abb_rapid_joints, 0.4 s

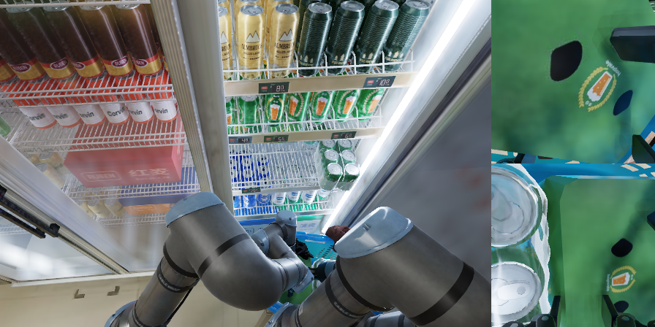R joints 40 -70 156 -170 -70 139, 323 -247 -178, 18 31 -94, 15 93 33, 41. L joints 37 -50 112 -128 -117 12, 280 -144 -198, -58 0 -81, -70 -50 50, 88. Camera 73 2 890, 60 0 -80, -1 -100 0
T_ROB_R: MoveAbsJ [40.5,-69.9,156.5,-169.6,-70.4,139.1], vmax, fine, tool0;
T_ROB_R: g_MoveTo 41.1;
T_ROB_L: MoveAbsJ [37.3,-50.4,112.3,-128.4,-117.3,12.5], vmax, fine, tool0;
T_ROB_L: g_MoveTo 87.6;

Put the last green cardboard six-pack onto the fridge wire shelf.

T_ROB_R: MoveAbsJ [40.9,-71.2,157.0,-168.2,-70.0,139.4], vmax, fine, tool0;
T_ROB_R: g_MoveTo 40.0;
T_ROB_L: MoveAbsJ [36.8,-51.1,111.9,-128.1,-117.8,12.4], vmax, fine, tool0;
T_ROB_L: g_MoveTo 87.4;
